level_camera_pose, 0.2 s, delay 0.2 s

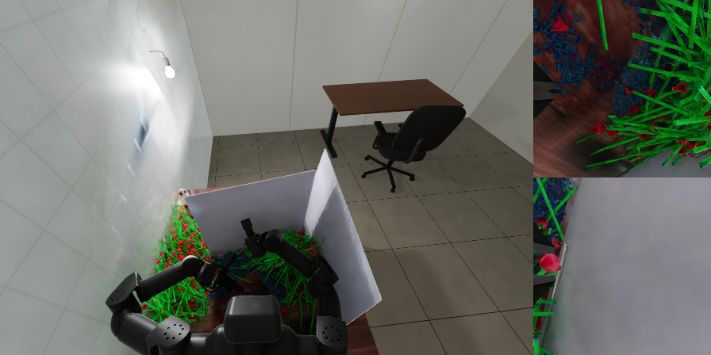R -102 1103 585, -15 78 61, 92 -11 37, 21. L -152 1159 341, 58 81 -6, 68 -53 -51, 3. Camera 1338, -2 73 69, 100 2 0
R474776396485578561592489537021 L462790335558581494568447449003

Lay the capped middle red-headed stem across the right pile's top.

R473775397478579557581482556022 L462788334560580495569445453000
